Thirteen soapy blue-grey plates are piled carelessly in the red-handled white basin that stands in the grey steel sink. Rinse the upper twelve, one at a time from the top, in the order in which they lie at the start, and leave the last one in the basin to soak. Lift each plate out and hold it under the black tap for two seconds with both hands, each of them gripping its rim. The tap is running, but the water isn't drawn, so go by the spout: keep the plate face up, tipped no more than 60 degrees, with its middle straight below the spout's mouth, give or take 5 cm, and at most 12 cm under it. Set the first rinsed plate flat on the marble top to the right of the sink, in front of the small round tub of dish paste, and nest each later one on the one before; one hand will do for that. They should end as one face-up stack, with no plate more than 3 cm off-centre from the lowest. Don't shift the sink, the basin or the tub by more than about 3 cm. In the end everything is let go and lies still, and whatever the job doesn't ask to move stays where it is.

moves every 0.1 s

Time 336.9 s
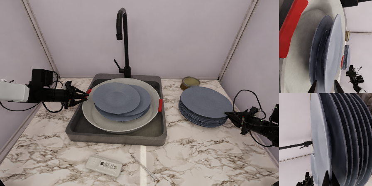C540 R602617360451533581516594472003 L439612377575547546542412521024

R502507500 L501497500
R502506500 L501496501
R502504500 L501496501
R502503500 L501496501
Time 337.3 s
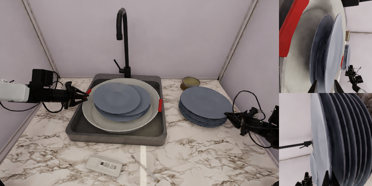C540 R602618360452531582517595474003 L439612376575547546542412522024

R502503500498502501498 L500496501
R502502500498502501498 L500496501
R502502500 L500497501
R502502500 L500497501
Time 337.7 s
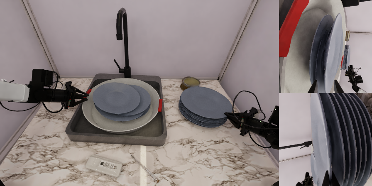C540 R602618360452531582516595473003 L439612376575547546542412521024

R502502500 L500497501
R501502500 L500497501
R501502500 L500497501
R501502500 L500497501
R501502500 L500497501
R501502500 L500498501
R501502500 L500498500
R501502500
R501502500
hold
R501502500499501500522 L502500500
